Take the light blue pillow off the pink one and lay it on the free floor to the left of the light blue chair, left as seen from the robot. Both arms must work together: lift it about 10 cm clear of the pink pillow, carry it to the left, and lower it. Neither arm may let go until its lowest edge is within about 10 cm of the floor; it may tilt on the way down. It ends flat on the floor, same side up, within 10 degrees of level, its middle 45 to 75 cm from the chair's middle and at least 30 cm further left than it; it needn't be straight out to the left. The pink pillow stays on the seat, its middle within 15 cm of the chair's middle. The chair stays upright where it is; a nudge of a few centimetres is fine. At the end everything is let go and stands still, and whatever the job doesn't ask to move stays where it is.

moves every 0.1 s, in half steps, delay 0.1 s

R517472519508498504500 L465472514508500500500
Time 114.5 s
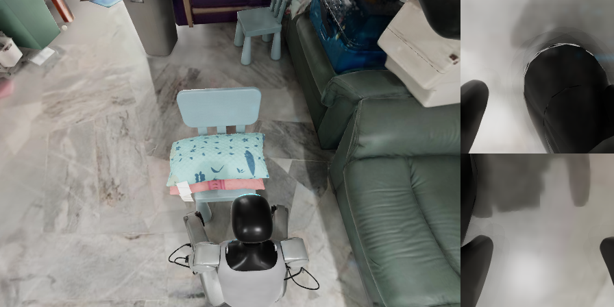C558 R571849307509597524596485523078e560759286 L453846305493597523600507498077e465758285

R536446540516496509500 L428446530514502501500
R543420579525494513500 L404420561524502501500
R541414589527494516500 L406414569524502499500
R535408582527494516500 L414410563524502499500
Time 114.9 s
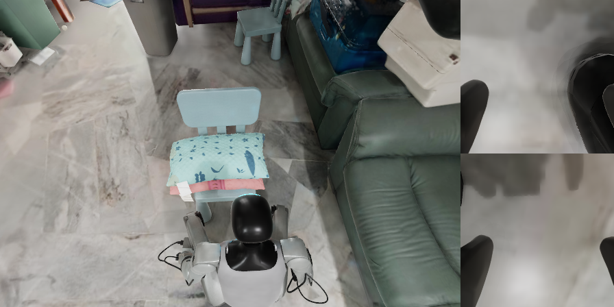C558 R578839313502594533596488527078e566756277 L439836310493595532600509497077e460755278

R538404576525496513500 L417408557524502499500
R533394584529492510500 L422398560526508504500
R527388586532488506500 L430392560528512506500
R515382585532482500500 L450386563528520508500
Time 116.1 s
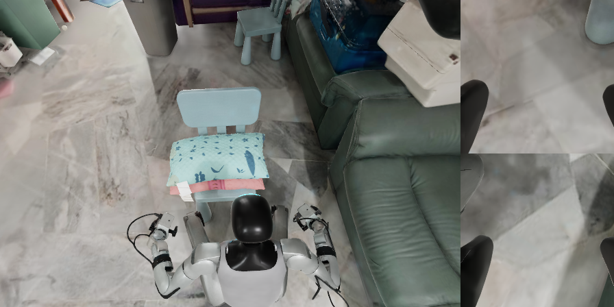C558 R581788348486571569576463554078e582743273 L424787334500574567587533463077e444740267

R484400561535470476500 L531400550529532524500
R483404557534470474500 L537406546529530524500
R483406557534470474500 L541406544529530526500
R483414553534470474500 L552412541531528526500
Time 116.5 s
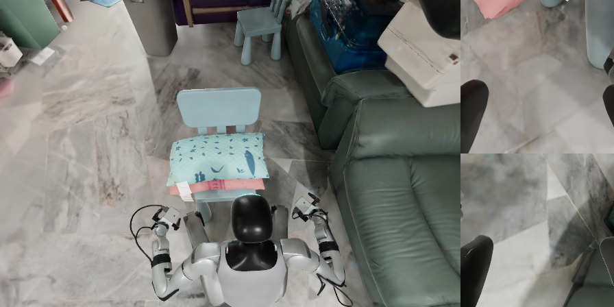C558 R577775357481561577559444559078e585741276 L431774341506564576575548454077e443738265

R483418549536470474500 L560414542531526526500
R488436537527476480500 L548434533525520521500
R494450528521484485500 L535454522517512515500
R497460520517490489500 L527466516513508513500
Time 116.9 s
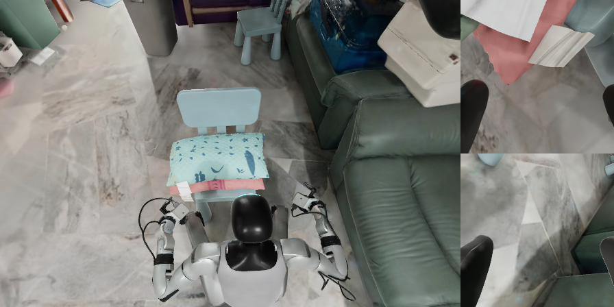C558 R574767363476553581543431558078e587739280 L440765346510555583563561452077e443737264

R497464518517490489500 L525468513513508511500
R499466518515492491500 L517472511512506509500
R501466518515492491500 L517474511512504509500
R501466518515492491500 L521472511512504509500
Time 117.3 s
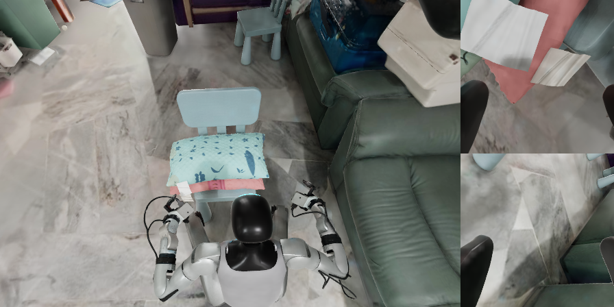C558 R573765365473551582537427557078e588738281 L444762347511552585558566453077e443737264

R499464518517492491500 L527472514514506509500
R497466518517492491500 L527472514514506509500
R497466518517492491500 L527474512514506509500
R497466518515490491500 L529474512512504509500
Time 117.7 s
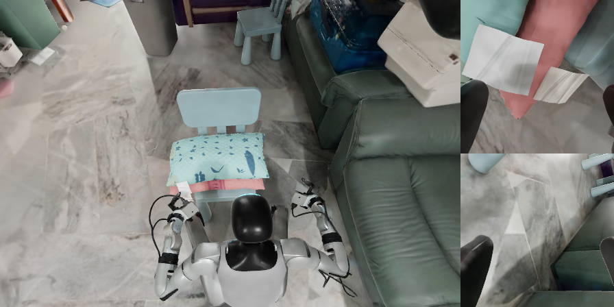C558 R572763366471547583531422555078e588738282 L449760349512548587554570454077e443738265

R499466516515490491500 L529474512512504507500
R499468516515492491500 L529476510512504507500
R499468516516492493500 L527476510514504509500
R497468516516492493500 L529476510514504509500
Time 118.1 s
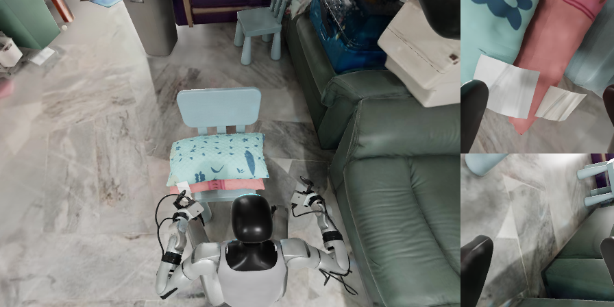C558 R571761368468545583525419553078e589737284 L455758350513544589551574456077e443739266

R497468516514492493500 L531476510514504507500
R497468516515492491500 L529478510512504507500
R499468516514492493500 L530480508512502507500
R499470516514492493500 L530480508512502507500
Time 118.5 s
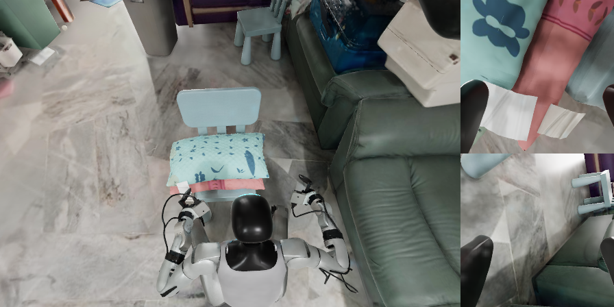C558 R569760369465543583519416551078e589737285 L460756351514540591547578458077e444740268

R499470516514492493500 L532480508512504507500
R499470514516492493500 L532480508512504507500
R499470514514494493500 L532480508514502507500
R497470514514494493500 L532480508514502507500
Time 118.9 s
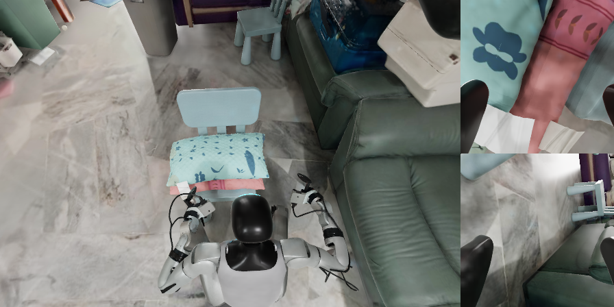C558 R569759370462540583514414548078e589737286 L466754353515536592544581461077e444742270

R497470516514494493500 L532480508512502507500
R497470514514492493500 L532482506512502507500
R499470514514492495500 L532482506512502505500
R499470514514492495500 L532482506512502505500
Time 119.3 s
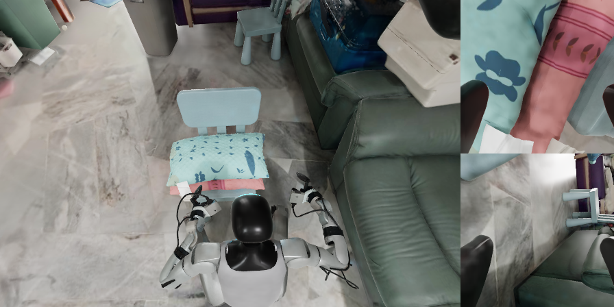C558 R567758371460539583509411545078e589737288 L472753354515532593541584464077e445744274

R499470516514494495500 L532480506512502505500e517522517
R497470516514494495500 L532482506512502505500e521524515
R497470514514494495500 L532482506512502505500
R497470514514494495500 L532482506512502507500
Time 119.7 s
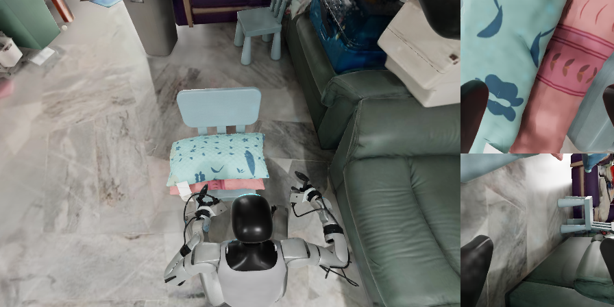C558 R566757372457536583505410542078e589737290 L478752355516528595539586468077e447748277

R497470514514494495500 L530484506510502507500
R499470516514494495500 L530484504510502505500
R499470516514494495500 L530484504510502505500e525520515
R499470516514494495500 L530486506510500503500e529522512
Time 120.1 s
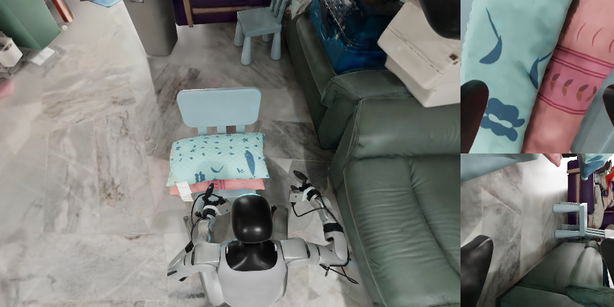C558 R565757374455535582501408539078e589737291 L484751355518525595536588470077e450750281

R497470516514494495500 L530484508512500505500
R499470516514494495500 L530484508512502507500
R499470514514494495500 L530486506510502505500
R499470514514494495500 L530486506510502505500
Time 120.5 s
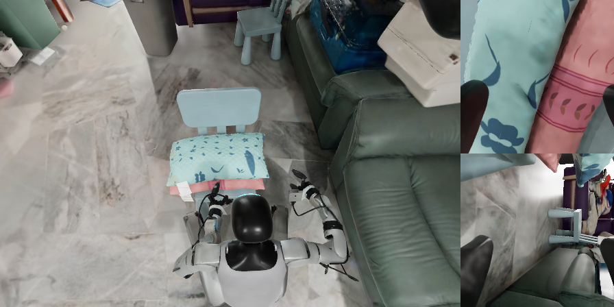C558 R564756375452533581496407536078e588737293 L489750357518522596533591473077e455754284

R497470516514492497500 L530486506510500503500
R497468516514494497500 L530486506510500503500e531516510
R497468516514494497500 L530486506510500503500e534516508
R497470516514494497500 L530484506510502505500
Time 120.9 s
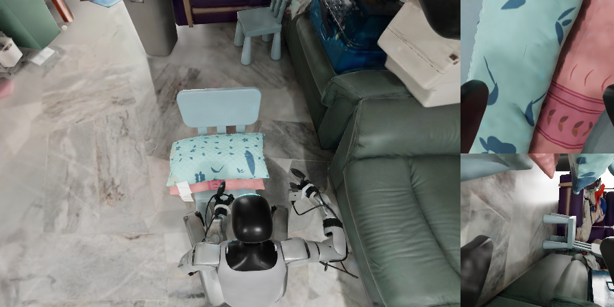C558 R563756376449531580493406532078e588736296 L495750358518519596532592476077e459756287

R499468518516494497500 L532482506512502505500
R499470516514494495500 L532484506510502505500
R499470516514494497500 L532486506510502503500
R497468516514494497500 L532484506510502503500
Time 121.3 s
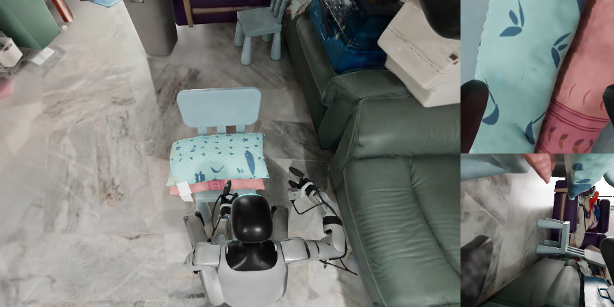C558 R561755378447529579489405528078e588736298 L501749359520516597528594479077e464757289

R497468516514494497500 L532484506510502503500
R497470516514494497500 L530482508512500503500
R497470516514494497500 L532486506510500503500
R497470516514494497500 L532484506510502503500
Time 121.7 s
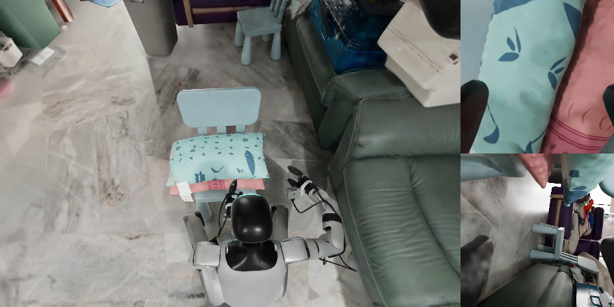C558 R560754380444528578486404524078e587736301 L506749360521513597526595481077e468758291

R497468516514494499500 L532482506510502503500
R497468516514496499500 L532482506510502503500
R499470512510498501500 L522484505508500500500
R499470512512498501500 L518486505508500500500
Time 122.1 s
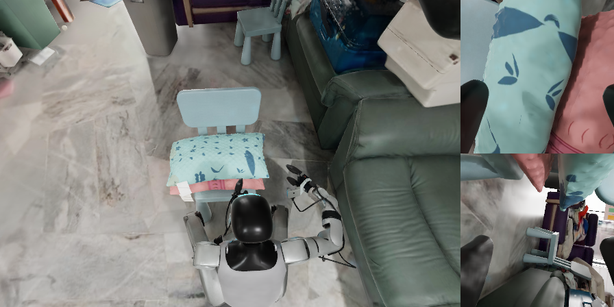C558 R559754381442527577483404521078e586735303 L512749360522511597523596484077e472759293

R499468514512496501500 L520484505510500499500
R497468516514496499500 L524482503510502499500
R497470514512496499500 L524482503510502501500
R499468514512498501500 L522482503510502501500
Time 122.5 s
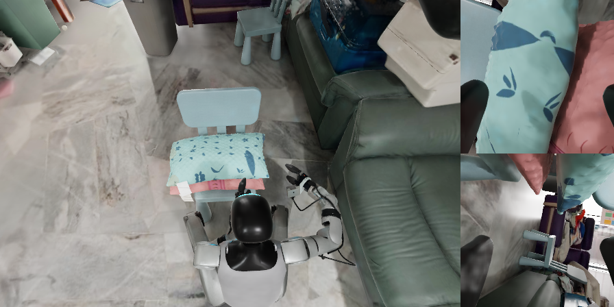C558 R558754382440526576480404518078e586735305 L515749361522509597522596486077e475759294

R499468512512498501500 L522482503508502500500
R499468512510498503500 L514482503508500498500
R499468512510498503500 L514482503508500498500
R499468512512498503500 L514482503508500498500
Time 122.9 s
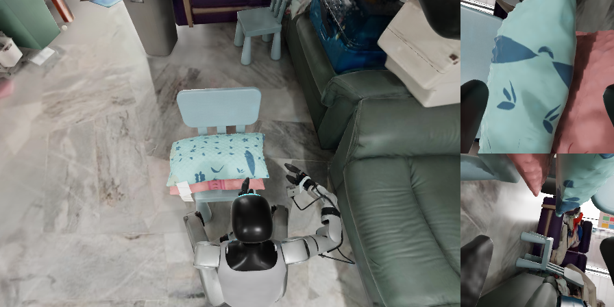C558 R558753383439526575479404516078e586735306 L517748362522508597521597487077e477759295

R499470510512498503500 L516480501508502498500
R499470512512498503500 L514482501508502498500
R499468512510498503500 L512482501508502498500
R499468512510500501500 L514480503506502498500
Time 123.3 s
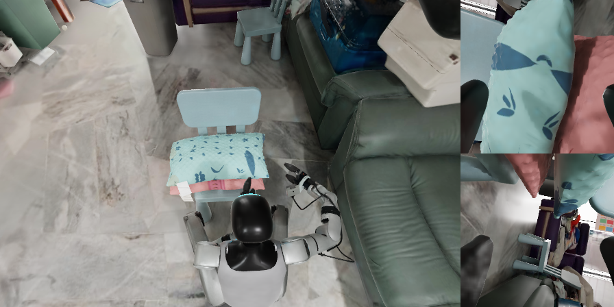C558 R558753383438525574479403515078e585735307 L519748362523507597520597489077e478759295

R499468510510500501500 L514480503506502496500
R499468510510500503500 L512482501506500496500e514500497
R501468510510500503500 L508484500506500498500
R501466510510500503500 L506482500506500498500
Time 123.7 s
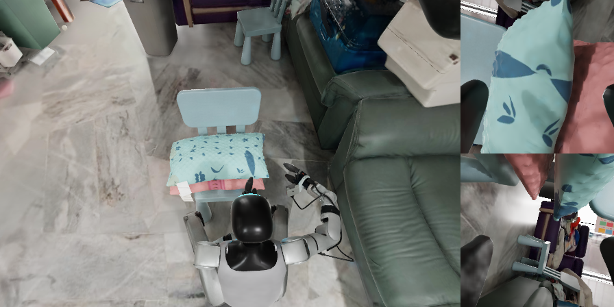C558 R557753383438525574478404514078e585734307 L521748362524506597520597489077e479759295

R501468510512500503500 L504482502506500498500
R499466512512500503500 L506484502506500496500
R501466512510500503500 L508482502506500496500
R499466510510498503500 L508482502506500496500
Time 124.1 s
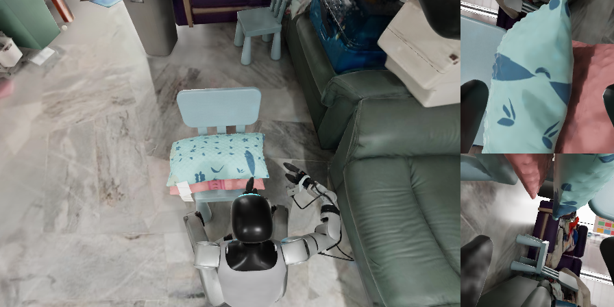C558 R557753384437525574477404513078e585734308 L522748362523505597519598490077e480759295

R501470510510498503500 L508482502506500496500
R501468510510500503500 L508482502506500498500
R501468510510500503500 L510482501506502496500
R499466510510500503500 L510482501506502496500
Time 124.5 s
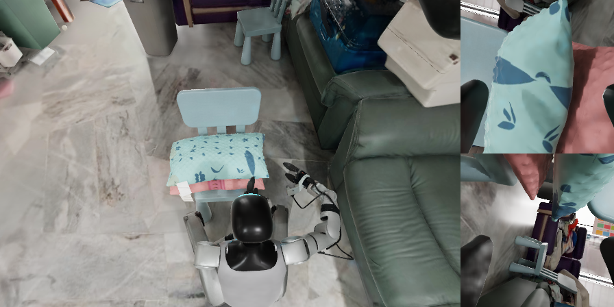C558 R557753384437525573476404513078e585734309 L523748363523505597519598490077e481759295

R499468510510500503500 L510482501506502496500
R501468510510500503500 L510484501
R501466510510500505500 L508482500504502496500
R501466510510500505500 L508482498504502496500
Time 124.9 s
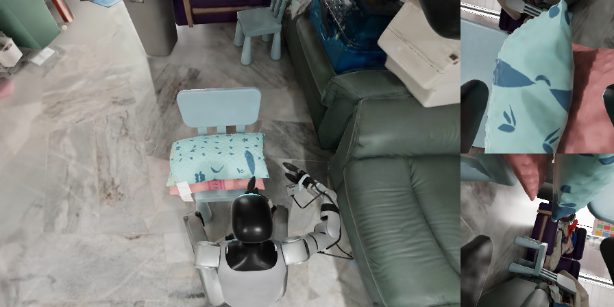C558 R557753384436525573476404512078e584734309 L523748363524504597519598491077e481759295

R501468510510500505500 L506482498504502496500
R499468510510500505500 L506482498504500496500
R502468508510502505500 L506482498506500496500
R500468508510502503500 L504482500506500496500
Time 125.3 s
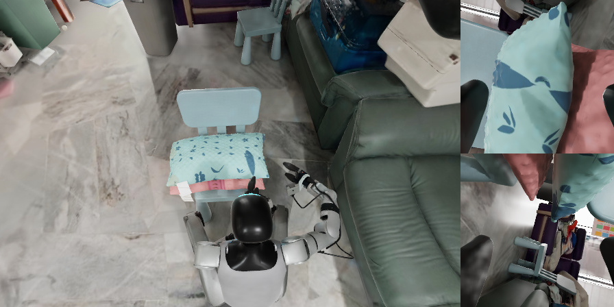C558 R557753384436525573476404512078e584734309 L523748363524505597519598491077e481759295

R500466508510500505500 L504482500506502496500
R501462510512502505500 L504482500
R503464510510502505500 L504484498
R501464510510502505500 L504482498
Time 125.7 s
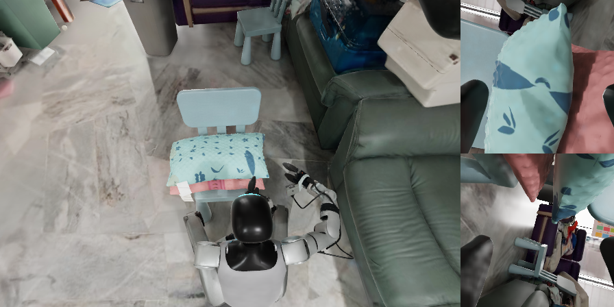C558 R556753384436525572476404512078e584734309 L524748363524504597519598491077e481759295

R503464510510502505500 L504482498
R503462510510502505500 L504482500
R503462510512502507500 L504482500
R501462510512502507500 L504482498
R501462510512502507500 L502482498
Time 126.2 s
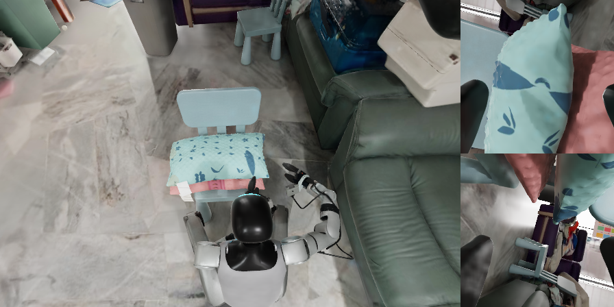C558 R556753384436525573476404512078e584734309 L524748363524504597519598491077e481759295

R503466510510502505500 L502482498
R503464510510500505500 L502482498
R503466510510500505500 L504482500
R501466510510500505500 L504482498
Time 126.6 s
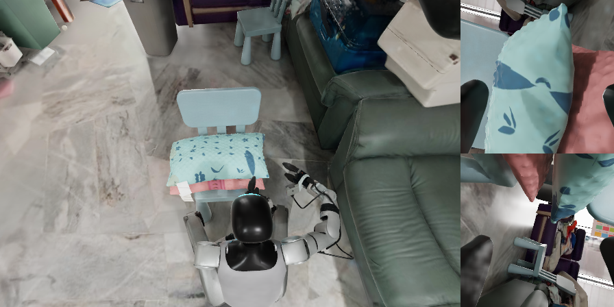C558 R557753384436524573476404511078e584734309 L524748363524504597519598491077e481759295

R502468508508502502500 L504486500
R502466508510502505500 L502486498
R502464508510502505500 L502486500
R503462512512502507500 L504486498
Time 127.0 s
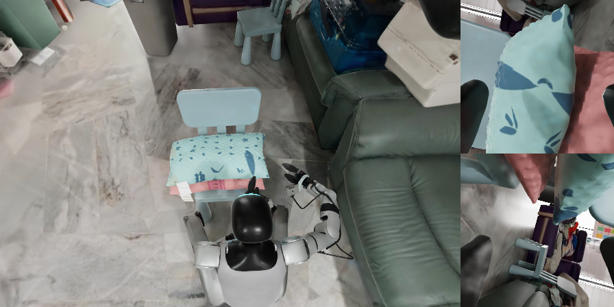C558 R556754384436526572475404512078e584734309 L524747363524504597519598492077e481759296

R501462510510502507500 L504488500
R503464510510502507500 L502488500
R502464508510500505500 L502488500
R501464510510502505500 L502488500
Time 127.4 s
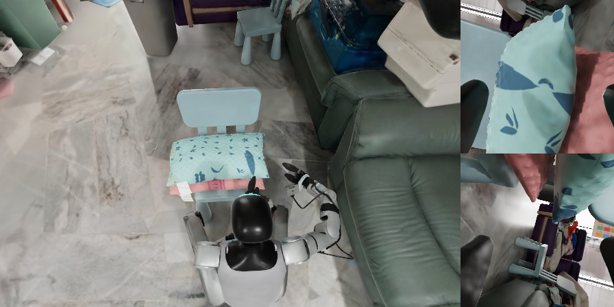C558 R556753384436525573475404512078e584734309 L524747363524504597519598492077e481759296

R501464510510502505500 L502488500
R501464510510502505500 L502488500
R503464510510502507500 L502490500
R503464510510500507500 L502492500
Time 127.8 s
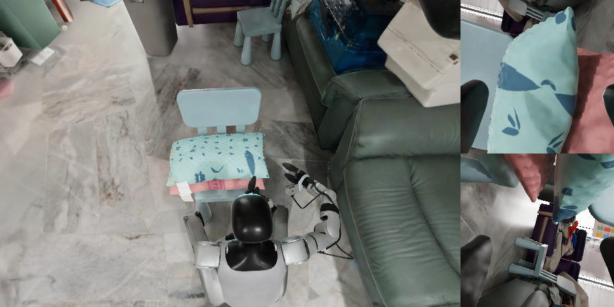C558 R556753384436526573475404512078e584734309 L524746363525503597520598492077e481758296

R503464510510500507500 L502496500
R502464508510500505500 L502496500
R502468508510502505500
R502466508510502505500
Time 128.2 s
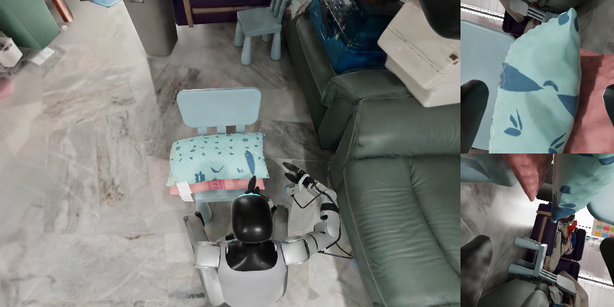C558 R556753384436525572476404512078e584734309 L524746363525502597520598493077e481758296

R503464510510502505500
R501464510510502505500
R501464510510502505500
R501464510510502505500
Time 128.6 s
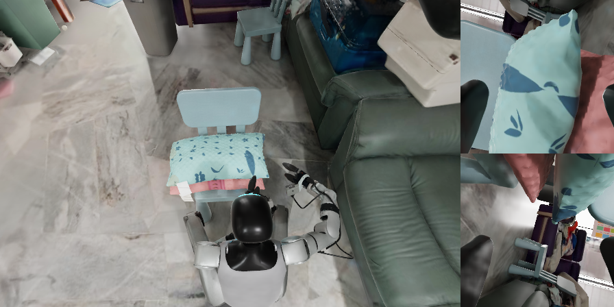C558 R556753384436525572475404512078e584734309 L524746363525502597520598493077e482758296

R503464510510502505500
R504464508510502507500
R504464508510502507500 L501502510500498502500
R503464510510502507500e502496502 L501502510e503496512
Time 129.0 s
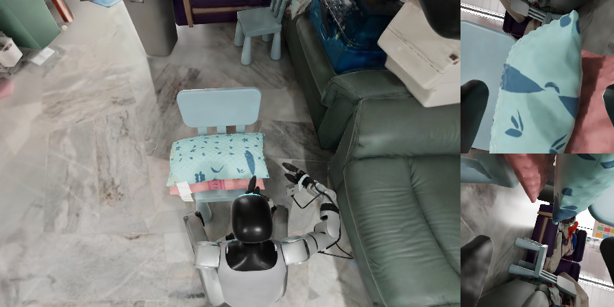C558 R556754384436526572475404512078e584734309 L524746363525502597520598493077e482758297

R501462510512502507500 L503506520498496500500
R501462510512502507500e502494504 L499508514e503494516
R501462510512502505500 L501512522496496500500
R501464510510500505500 L499510520
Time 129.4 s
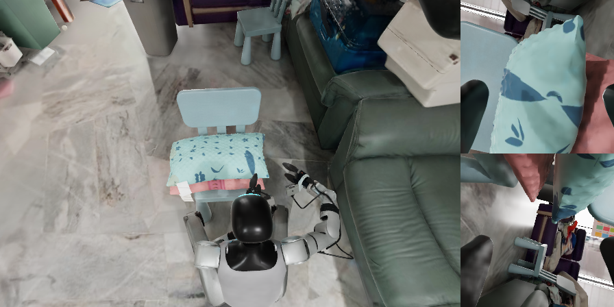C558 R556753384436525573475404512078e584734309 L525745366523501597520598494077e483757299

R503462510510500505500e500496504 L501512514e503496512
R504464508510502505500 L501508518496496500500
R504466508510502505500 L502506526
R504466508510502505500e502494502 L501508520e507492516
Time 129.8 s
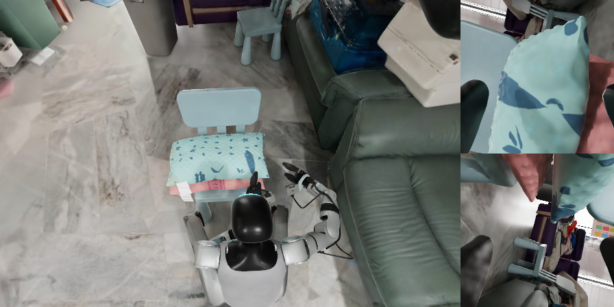C558 R556753384436525573476404512078e584734309 L526746369522502598520598494077e484756302

R503466510510502505500 L499510524496496500500
R503466510510502505500 L499508520
R503462510510502505500e500494504 L497508516e503494512
R503462510510502505500 L499506520498496500500
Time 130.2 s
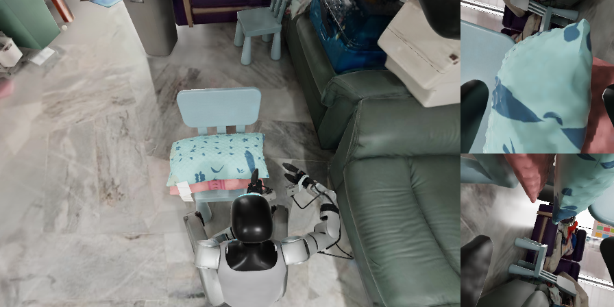C558 R556754384436525572476404512078e584734309 L527747372521503598520598493077e486755304

R503462510510502505500 L500504528498494500500
R501462510510500507500 L500510534496494502500
R501462510510500507500e500494504 L497506524e507490516
R501464510510502507500 L497506518
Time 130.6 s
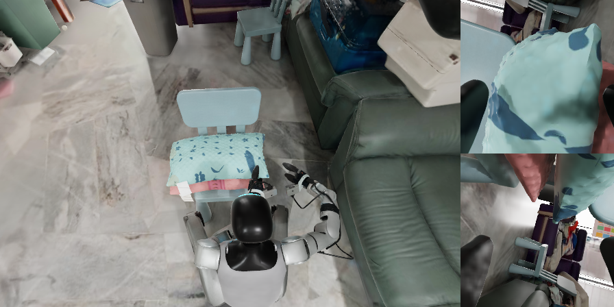C558 R557753384436525573476404512078e584734309 L527747376519503598519598493077e487754307

R502466508510502505500 L499504520498496498500
R502464508510500505500e502496502 L497506516e505492512
R501462510512502507500 L499504520
R503464510510502505500 L499504520498496500500
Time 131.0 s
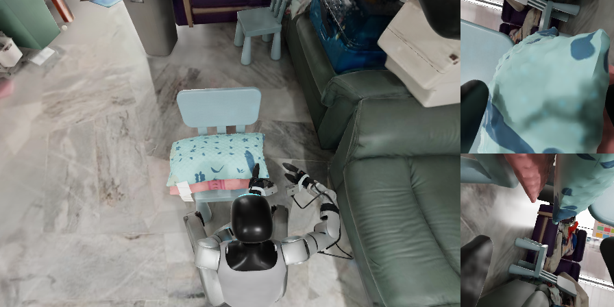C558 R556753384436525572476404512078e584734309 L528747379518503598520598493077e489752308

R501464510510502505500 L501504522
R503466510510502505500 L499502514498496500460
R503464510512502505500 L496502508498498500460
R503462510512502505500 L496502504498498500460
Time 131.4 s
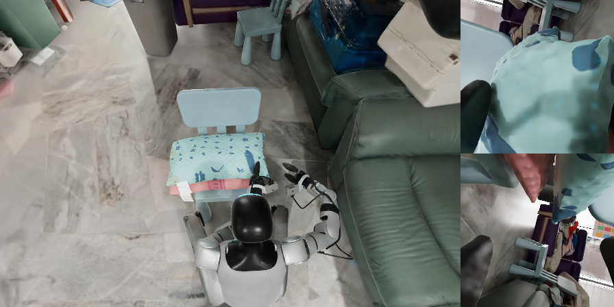C558 R556753384436525572476404512078e584734309 L528747381516503599520598493070e490751310

R503464510510502505500 L496502504498500500460
R501466510510500505500 L496502504498500500460
R503466510510502505500 L496502504498498500460
R498468506510502505500 L490502493498504500490
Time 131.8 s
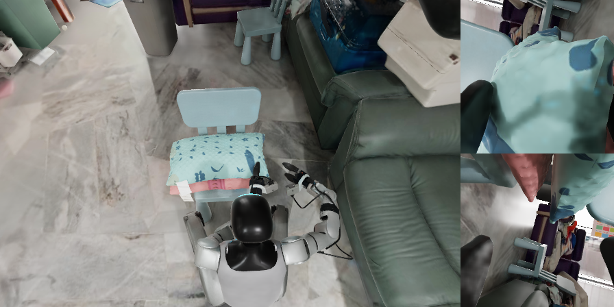C558 R556753384436524573476404512078e584734309 L528747381516503599519598493069e489751310

R492468502510500503500 L485502481498508500490
R490462499510500505500 L486500471498512498490
R490458501512502507500 L486500469498512498490
R490460499512502507500 L486502469498514500490
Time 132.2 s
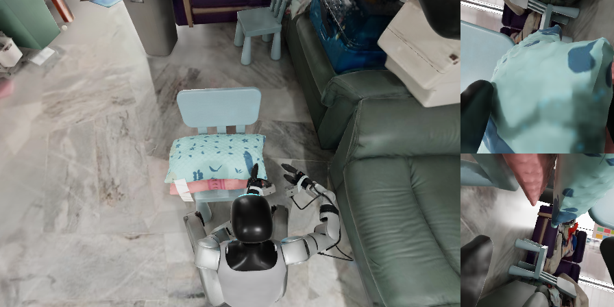C558 R555754382436526572475404512078e585735307 L526747377522503598519598493069e484753308

R490458501512502507500 L488502469498514500490
R490458501510502507500 L488504467496514500490
R490460501510502507500 L490504467496516498490
R490462501510502507500 L488504467496516500490
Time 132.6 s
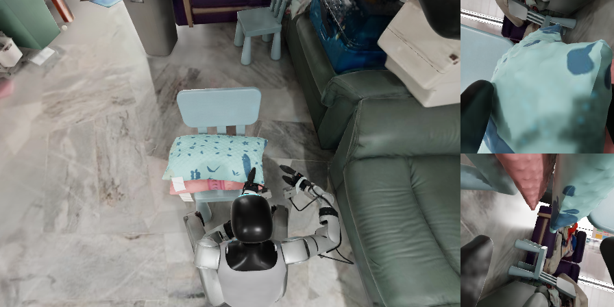C558 R553754381436526572475404512078e585736305 L523747372529502596518598492069e477755305

R490460499512502507500 L490504467496516500490
R490460499512502507500 L490504467496516500490
R490460499512502507500 L488506467496514498490
R494462506510502505500 L493506478496510498490
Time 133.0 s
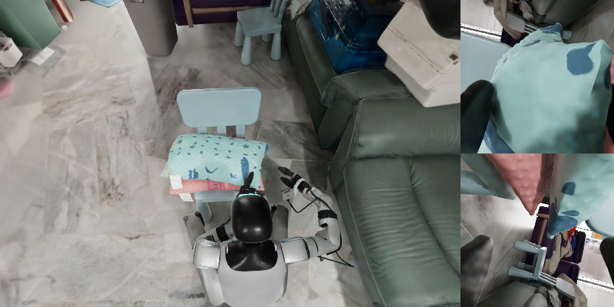C558 R550753379436525572475404512078e585737303 L521747367537502593517598491068e470756302

R496462504510502505500 L493506482494510498490
R496464504510502505500 L493506480494510500490
R494462502510502507500 L491506475496512500490
R494464504510502507500 L491506477496510500490
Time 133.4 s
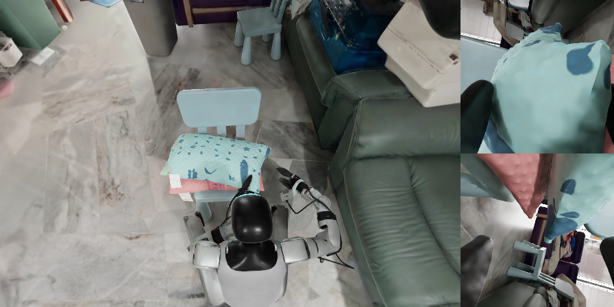C558 R549753378436525572475404511078e585738302 L519746363542502591517598490068e466755300

R496464504510502507500 L491506481496510500490
R498466504510502505500 L491506483494508500490
R500466504508502504500 L493506488494506500490
R500466504508502504500 L495506488496506500490
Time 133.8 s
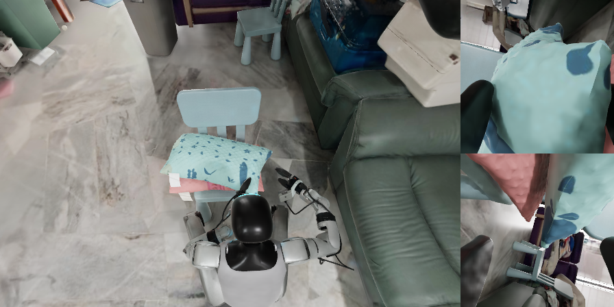C558 R548753377436525573475404511078e585739301 L518746360546502589517598489068e462755298

R498466504508502506500 L493508488496506500490
R498466506510502507500 L493508488496506500490
R500466506510502507500 L493506490496504500490
R502466506510502505500 L493506490496504502490
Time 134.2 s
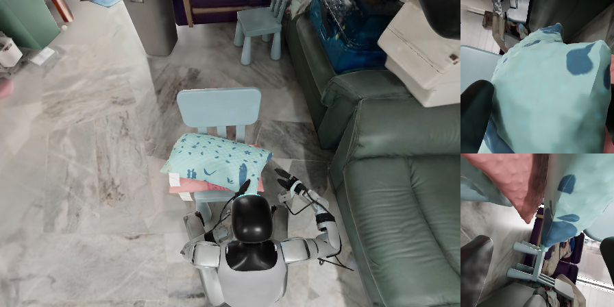C558 R547753377436525573476404511078e585739300 L518746359549502587517598489068e460754297

R502466504510502505500 L493506490496504502490
R500468506508502504500 L492506492496504500490
R500468506508502504500 L492508492494504500490
R502468506508502504500 L494508496
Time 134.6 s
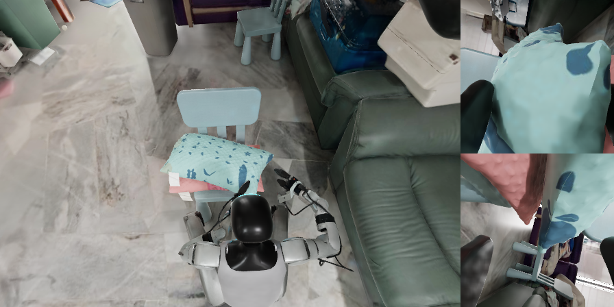C558 R547753376436525573476404511078e585739300 L517746357551502586517598488068e458754296

R502466506510502505500 L494506496
R502468506510502505500 L494508496
R502468506510502505500 L494508494496502502490
R502468506508502504500 L494508494
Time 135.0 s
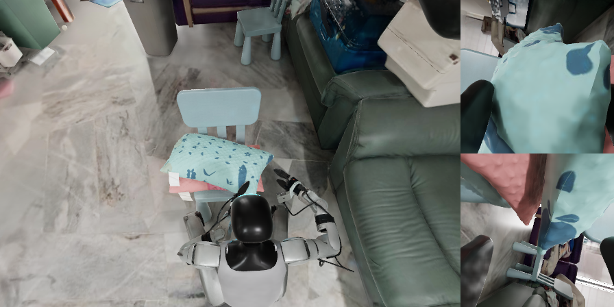C558 R546752376436524573476404511078e585739299 L517746357552502586517598488068e457753295

R504468506508502504500 L494508494496504502490
R502468506508502504500 L494508494
R502468506508502504500 L492508494
R502468506510502505500 L494508492496504500490
